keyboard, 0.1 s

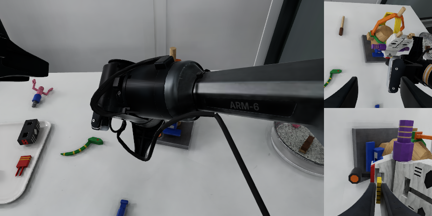R -17 322 351, 16 75 63, 20 -66 73, 4. L -199 167 287, 56 60 57, 83 -39 -40, 49. Camera 470, -1 65 76, 100 1 0

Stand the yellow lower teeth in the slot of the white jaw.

R> x4
